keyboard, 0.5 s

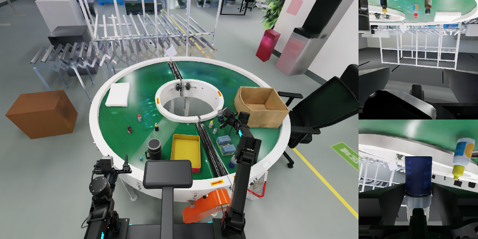R 328 778 791, -51 33 80, -77 24 -59, 40. L -279 671 387, -2 5 100, -100 2 -2, 82. Camera 870, 2 72 70, 100 -3 0

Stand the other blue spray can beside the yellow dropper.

R> d18 f43 s4 k2 e1 j11 x15
